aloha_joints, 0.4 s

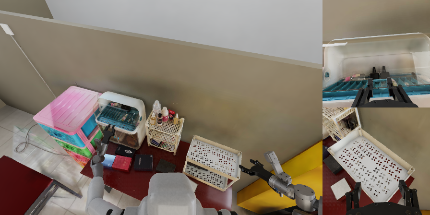R joints -67 46 105 -121 49 58 71, 263 -428 481, 74 33 -58, 41 -91 0, 72. L joints -23 39 13 -49 -64 -38 -45, 602 434 334, 83 -27 48, -31 -95 0, 28. Camera -63 48 1273, 68 0 -73, 2 -100 1
[-0.395, 0.680, 0.227, -0.863, -1.112, -0.669, -0.790, 0.39, -1.169, 0.798, 1.834, -2.119, 0.852, 1.011, 1.234, 1.00]

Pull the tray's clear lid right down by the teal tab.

[-0.406, 0.676, 0.227, -0.859, -1.110, -0.663, -0.794, 0.53, -1.169, 0.798, 1.834, -2.119, 0.852, 1.011, 1.234, 1.00]
